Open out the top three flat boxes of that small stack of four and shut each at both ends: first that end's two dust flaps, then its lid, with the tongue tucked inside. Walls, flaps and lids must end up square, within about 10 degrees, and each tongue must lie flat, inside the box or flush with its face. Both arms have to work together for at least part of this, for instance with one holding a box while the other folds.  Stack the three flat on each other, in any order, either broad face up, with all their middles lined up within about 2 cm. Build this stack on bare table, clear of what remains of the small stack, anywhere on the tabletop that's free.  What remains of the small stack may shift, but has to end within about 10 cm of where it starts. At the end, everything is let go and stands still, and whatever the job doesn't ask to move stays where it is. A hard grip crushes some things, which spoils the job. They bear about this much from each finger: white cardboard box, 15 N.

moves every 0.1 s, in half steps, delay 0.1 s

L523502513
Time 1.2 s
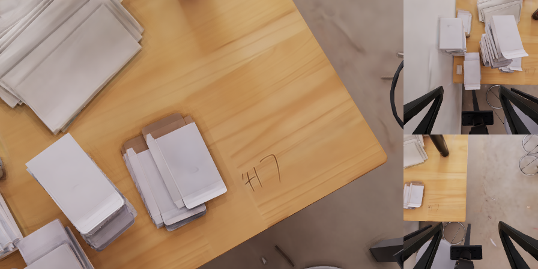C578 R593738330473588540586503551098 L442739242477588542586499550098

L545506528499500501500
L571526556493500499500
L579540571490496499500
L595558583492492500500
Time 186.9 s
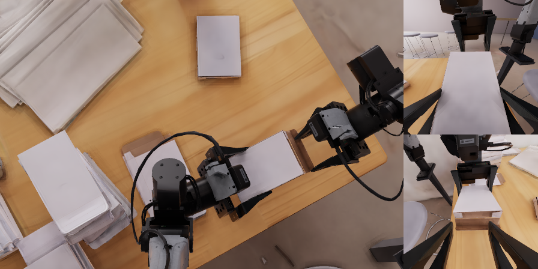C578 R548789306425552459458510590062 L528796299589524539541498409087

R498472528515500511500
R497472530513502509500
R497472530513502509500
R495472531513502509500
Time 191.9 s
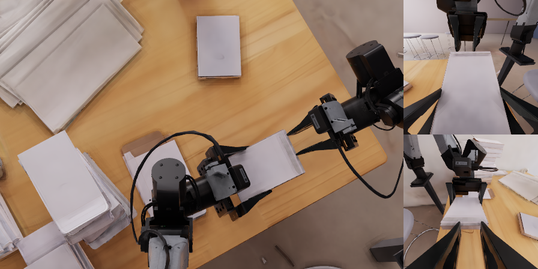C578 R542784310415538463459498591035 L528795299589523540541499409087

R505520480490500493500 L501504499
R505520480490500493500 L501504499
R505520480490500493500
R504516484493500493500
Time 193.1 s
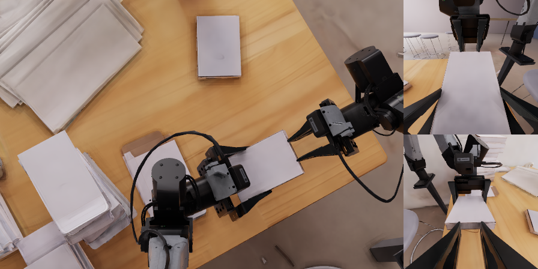C578 R542787307416539461459503591035 L528795299589523539541499409087

hold
hold
R519488518499500504511
R537476537499502507511
R543472551513496498520 L506482508500484503500
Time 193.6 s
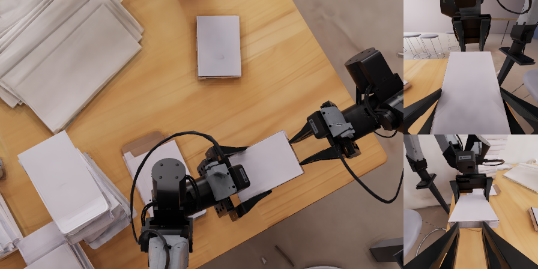C578 R545787306418540459459509591043 L528795299589523539541499409087

R537470560529490489515 L511466518499468507500
R520478543539480485521 L497464571489444509500
R507490534542474479514 L483454624488428510500
R498500528535478475519 L457450690486410512500
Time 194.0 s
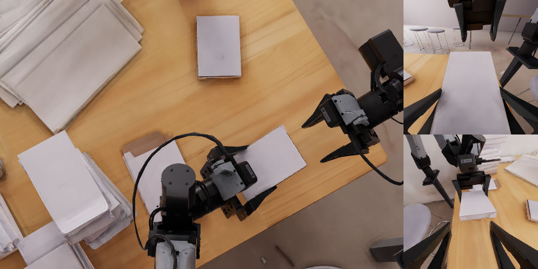C578 R551782310426551457455509589073 L529796305579531553557494418087

R494506527529484469513 L438446733488400513500
R488510522522488471515 L428462750488394513500
R484512520519490474509 L420484743485390513500
R485512519513494480508 L420492702486394515500
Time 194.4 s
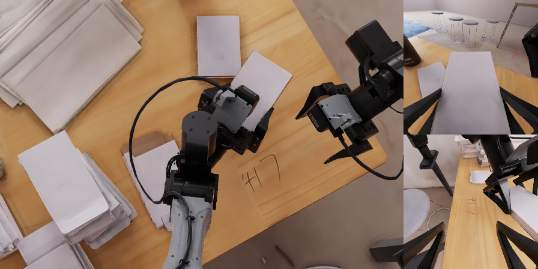C578 R550782311437565458448505585092 L524791338550542575585493447087

R488508519509498484500 L422486665492398514500
R495502514505502491500 L433478610499420510500
R500498511506504497500 L443470573509440505500
R499496510 L457514528500462506500
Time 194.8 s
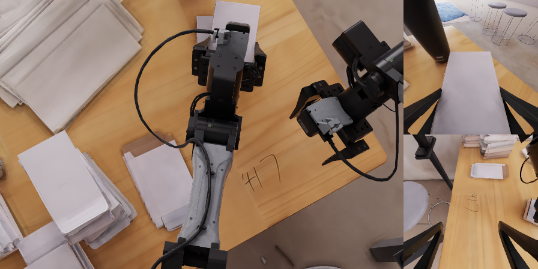C578 R549784312443572460446505584098 L515794363509553584600497491087

R500494508 L470556502492476506500
R499492507 L481574491487486505500
R499492507 L488572489487492505500
R499492507 L491554489490494505500
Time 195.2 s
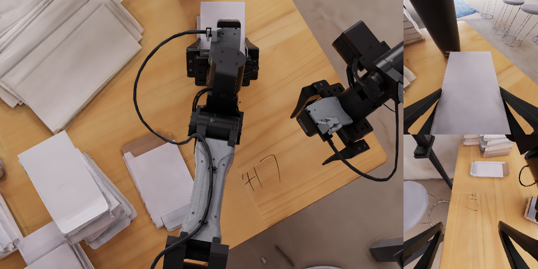C578 R549784312444572460447506585098 L512802363502557582600499498086

R499492507 L494538492493494504500
R497492506 L494524495494494503500
R497494506 L494518495497494503500
R499494504 L496516496497496503500
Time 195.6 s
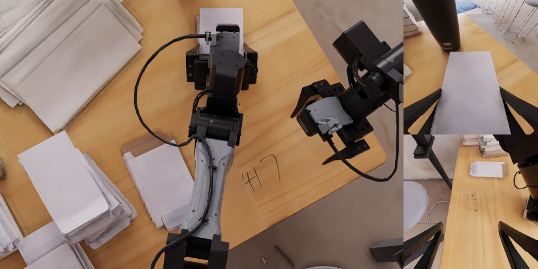C578 R549784312444572460447505585098 L512804363502558581600499499086

R499496504 L497514497
R499496504 L496510499
R500498503 L497510500
R499496501 L499508499
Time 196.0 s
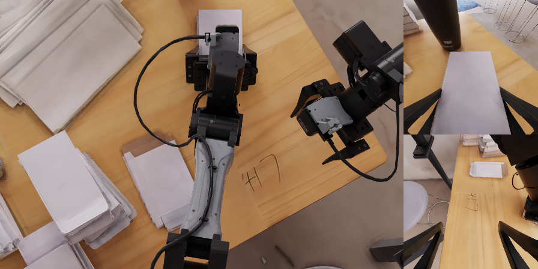C578 R549784312443572461447505585098 L511806362500559581600500500087

L501504499
hold
hold
hold
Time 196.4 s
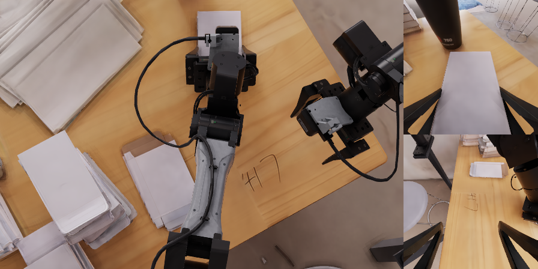C578 R549783312443572461447505585098 L511806362499559580600500501087

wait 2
L500498500500500500514
L500498500500500500512
L500498500500500500507
hold
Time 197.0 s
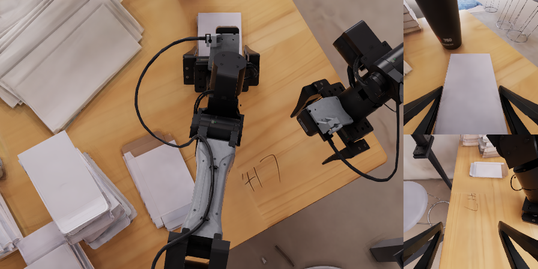C578 R549783312443572461447505585098 L511806362499559580600500501097

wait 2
L500464503506500500500
L502428507513500498500
L502406507516500498500
L500384508520500497500
L502356510523500496500
L502336510527500495500
L500348494520496497500
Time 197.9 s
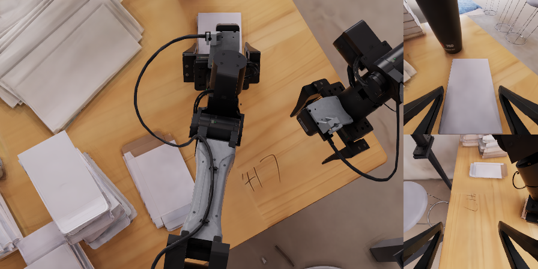C578 R549783312443572461447504585098 L511799363500556583600500501097

L499366480511492497500
L489388438504486496500
L481402406500480494500
L467418357497476494500
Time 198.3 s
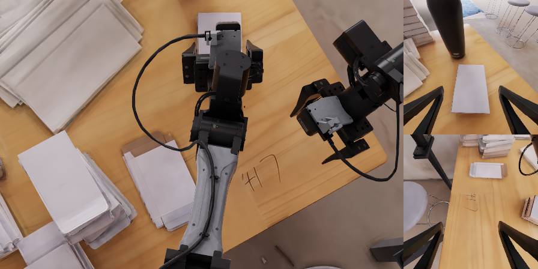C578 R549783312443572461447504585098 L510790353496560580600500506097

L457422326498472493500
L448442292496470493500
L445460278496468493500
L446486282493468493500
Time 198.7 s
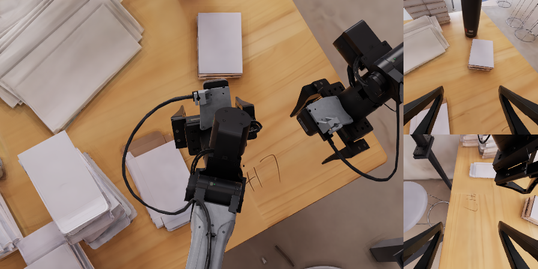C578 R549783312443572461447504585098 L503787318486567572598500519097

L448506295490470493500
L456518333490470493500
L463524364491472495500
L476518417498478496500
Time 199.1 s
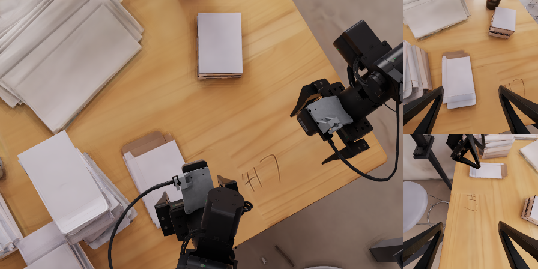C578 R549783312443572461447504585098 L496793287478575563595501532097

L481514450504484496500
L486516476503488497500
L491518486500492500500
L494506497
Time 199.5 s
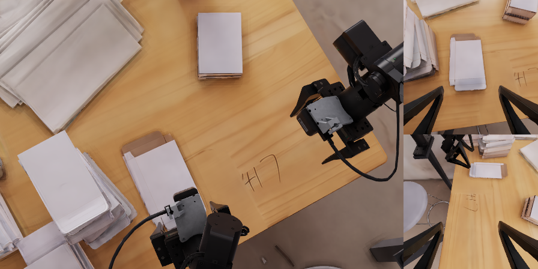C578 R549783312443572461447504585098 L494798279475577559593501538097

hold
hold
hold
hold
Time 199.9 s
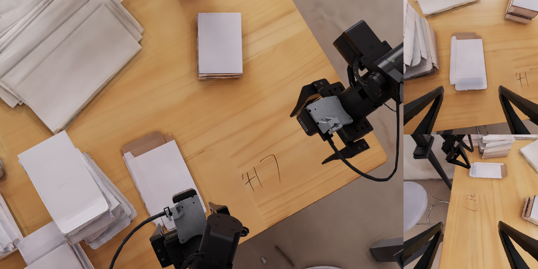C578 R549783312443572461447504585098 L494798279474577559592501539097

hold
hold
hold
hold
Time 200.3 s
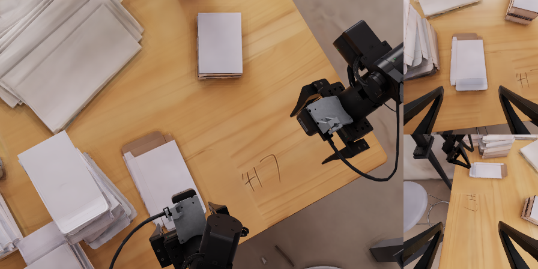C578 R549783312443572461447504585098 L494798279474576559592501539097

L501520501
L502540504499496501500
L500556500497496503500
L499556499497494503500
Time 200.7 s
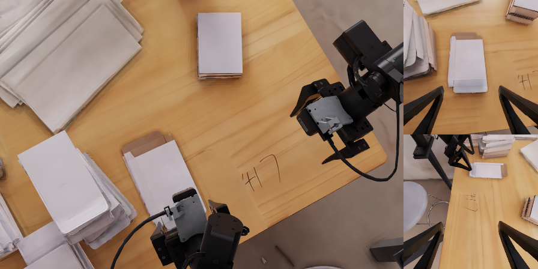C578 R549783312443572461447504585098 L494804280473576559592501540097

L497540500
L497528503501496501500
L499514504
L500506500
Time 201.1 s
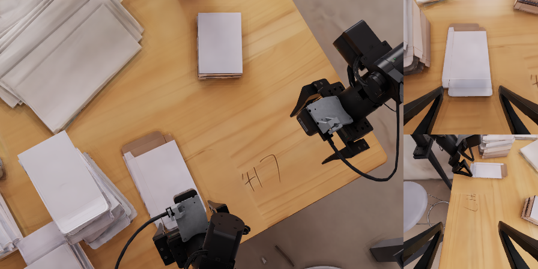C578 R549783312443572461447504585098 L494809281471575559591502542097

hold
hold
hold
L504514496499504499500
L508526494496508499500
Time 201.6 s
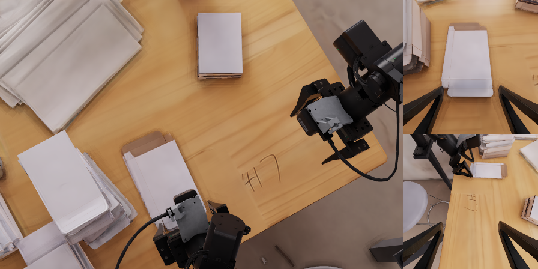C578 R549783312443572461447504585098 L494809281471575560591502542097

L498532493494506497500
L491530495496504499500
L497514500499502499500
L501502501500500500500
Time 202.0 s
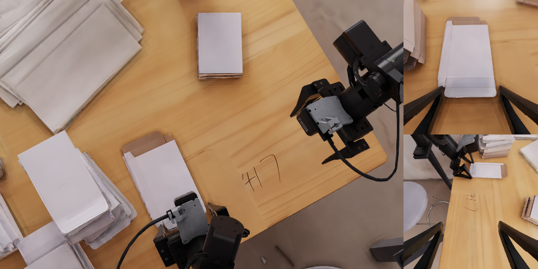C578 R549783312443572461447504585098 L494813281472574560591501541097

hold
hold
L499502501499500501495
L499502501499500501495
L500502500499500499495
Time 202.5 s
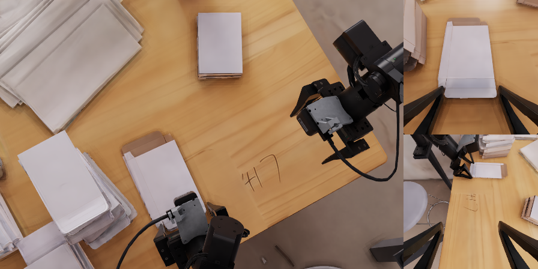C578 R549783312443572461447504585098 L493813280470574560591502542093

L501502501499500499495
L501502501499500499495
L503502503499502499495
L504500501
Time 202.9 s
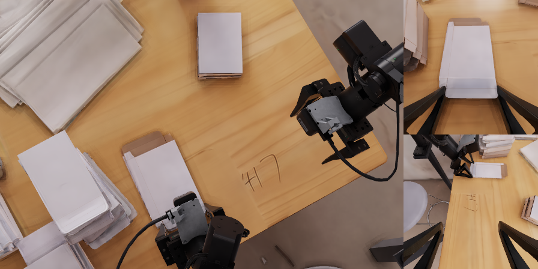C578 R549783312443572461447504585098 L493813280470574560591503542088

L504500501
L504500501
L504500501
hold
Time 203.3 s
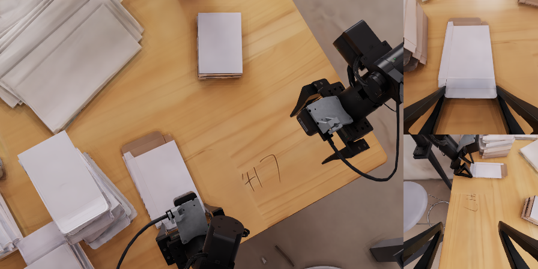C578 R549783312443572461447504585098 L493813280470574560591503542086

L503500503501500499495
L501500501501500499495
L501500501501500499495
L500500500500500500495
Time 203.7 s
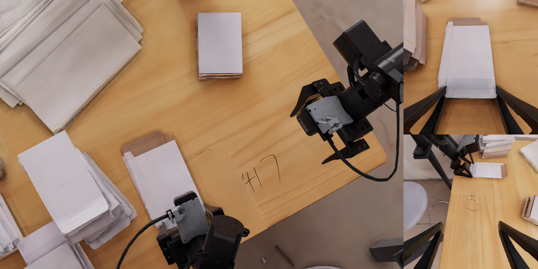C578 R549783312443572461447504585098 L493813281470574560591502542084

L501500501500500500495
L500500500500500500508
hold
hold
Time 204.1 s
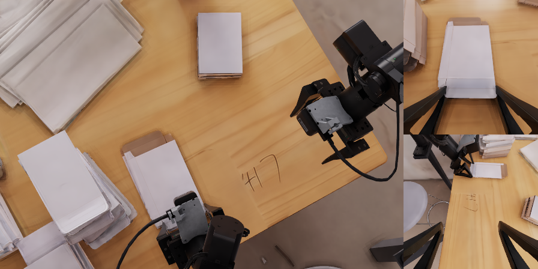C578 R549783312443572461447504585098 L493813281470574560591502542084

hold
L510468512503504497500
R500502500 L519434523507508496500
R501504493503500503500 L525410532502532486500
R501504487506502503500 L527390542499556477500
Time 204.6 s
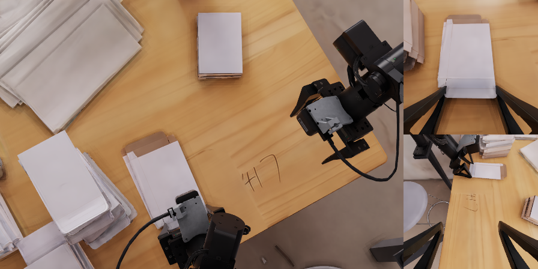C578 R548783313442572462447502585098 L496811280476579557593502537084

R502510480506504503500 L543396551490580469500
R503520473501504499500 L565414553483596465500
R500532470500504497500 L590422554482610461500
R496540469498506496500 L600428558484616458500
